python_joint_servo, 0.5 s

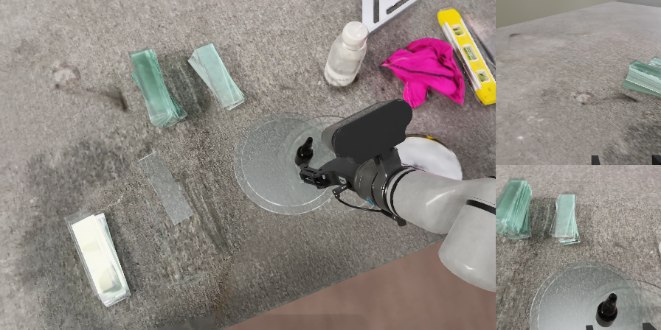R joints 34 82 -113 -121 -134 -79 217, 388 -132 88, 50 27 -82, 47 -88 0, 58. L joints -1 -102 24 96 110 105 -123, 335 413 133, 75 -31 -58, -39 -92 -1, 62. Camera 148 -2 705, 36 -1 -93, 0 -100 1
right.servo_j([0.596, 1.425, -1.980, -2.110, -2.334, -1.373, 3.783])
right.gripper.move(0.058)
left.servo_j([-0.026, -1.786, 0.423, 1.684, 1.913, 1.824, -2.147])
left.gripper.move(0.062)

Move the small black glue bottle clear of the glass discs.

right.servo_j([0.608, 1.567, -2.089, -1.864, -2.463, -1.209, 3.698])
right.gripper.move(0.053)
